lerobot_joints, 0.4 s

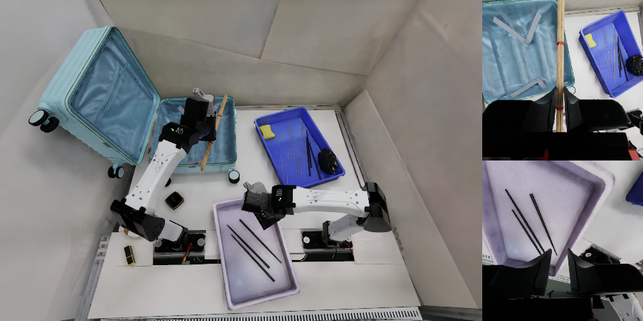R joints 79 85 70 -66 10 48, 51 -48 127, 19 11 -98, 51 -86 0, 35. L joints -25 82 94 -51 -6 -13, 348 157 306, 74 -22 -63, -20 -97 10, 14. Camera -167 58 946, 52 -1 -86, -2 -100 0
{"right_j1.pos": 79.3, "right_j2.pos": 85.4, "right_j3.pos": 69.6, "right_j4.pos": -65.7, "right_j5.pos": 10.0, "right_j6.pos": 48.5, "right_grip.pos": 37, "left_j1.pos": -25.4, "left_j2.pos": 82.1, "left_j3.pos": 93.6, "left_j4.pos": -50.7, "left_j5.pos": -6.5, "left_j6.pos": -13.1, "left_grip.pos": 15}

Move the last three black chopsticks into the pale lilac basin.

{"right_j1.pos": 52.9, "right_j2.pos": 79.4, "right_j3.pos": 66.8, "right_j4.pos": -67.2, "right_j5.pos": 5.5, "right_j6.pos": 27.4, "right_grip.pos": 44, "left_j1.pos": -25.4, "left_j2.pos": 82.1, "left_j3.pos": 93.6, "left_j4.pos": -50.7, "left_j5.pos": -6.5, "left_j6.pos": -13.1, "left_grip.pos": 0}
